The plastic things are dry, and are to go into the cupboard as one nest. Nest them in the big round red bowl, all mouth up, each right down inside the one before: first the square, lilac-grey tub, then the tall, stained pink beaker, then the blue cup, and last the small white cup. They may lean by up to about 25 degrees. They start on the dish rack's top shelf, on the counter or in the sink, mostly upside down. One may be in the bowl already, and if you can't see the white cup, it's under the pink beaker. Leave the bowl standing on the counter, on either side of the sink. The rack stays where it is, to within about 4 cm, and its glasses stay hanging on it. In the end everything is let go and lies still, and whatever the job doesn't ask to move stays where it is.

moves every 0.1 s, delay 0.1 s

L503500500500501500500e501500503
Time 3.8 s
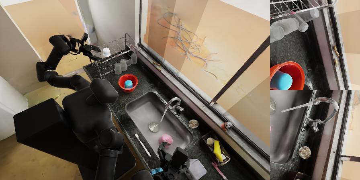C554 R559696292542560568584503445095e471690221 L435694472581557517521500402095e338694416

L512501500501504500500e504500510
L526502499502509500500e509499520
L539504495503515501500e514497530
L549506491504519502500e520495538
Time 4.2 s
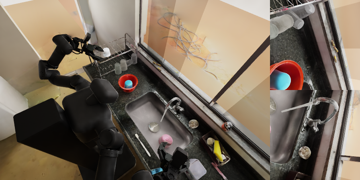C554 R559696292542560568584503445095e471690221 L442695472581557512512503401095e341694422

L557509485505522503500e526493543
L562512479507525505500e533489546
L564517471508527507500e539485547
L562522463510529509500e544481545
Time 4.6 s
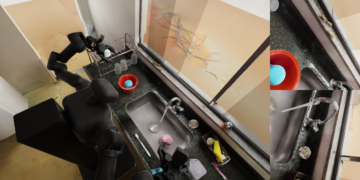C554 R559696292542560568584503445095e471690221 L466699466578562492480513403095e352690439

L556528458512531511500e548477541
L547533455514532513500e551472536
L536539456516531516500e553469529
L525544460517530517500e553467523
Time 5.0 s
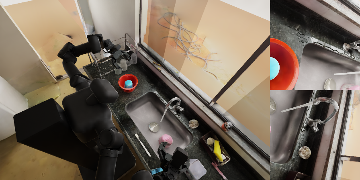C554 R559696292542560568584503445095e471690221 L488710450559577475438524425095e372680454

L513547466517529518500e551466515
L502544477518527519500e547465509
L494540486518525518500e544467503
L489536495517521517500e538471499
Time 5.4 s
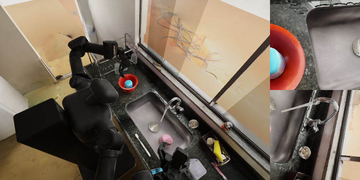C554 R559696292542560568584503445095e471690221 L493728438527594480408518464095e392667461

L486530502516517516500e533474497
L486522505513514514500e527479495
L488515506509510510500e518485496
L492508505506506506500e510491497
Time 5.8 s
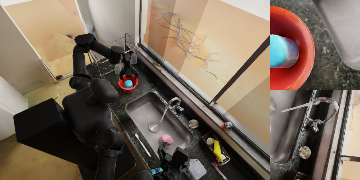C554 R559696292542560568584503445095e471690221 L488739439504600496401503490095e404657460

L496503503503502503500e504496499
hold
hold
hold
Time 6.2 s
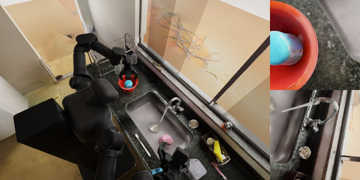C554 R559696292542560568584503445095e471690221 L487740440500600500400500493095e407655459

hold
L498506502
L498512503
L498515503
L499515503
L499515503
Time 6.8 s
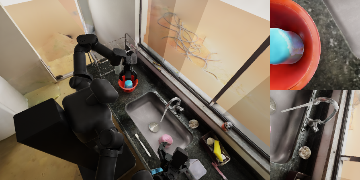C554 R559696292542560568584503445095e471690221 L486745441499600501400499493095e407657460

L499514503
L500514501499500499490
L501514500499500499490
L501515500500500499491
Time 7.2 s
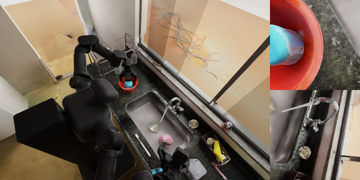C554 R559696292542560568584503445095e471690221 L485750442499600500400499493091e407659461

L501515500500500499495
L501510499
L501505499
L502504500
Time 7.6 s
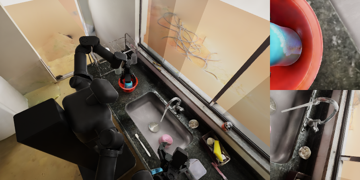C554 R559696292542560568584503445095e471690221 L485755442499600500400499493084e408660461

L502503500500500499460
L502501500500500500460
L502500500500500499460
L502501500500500499460
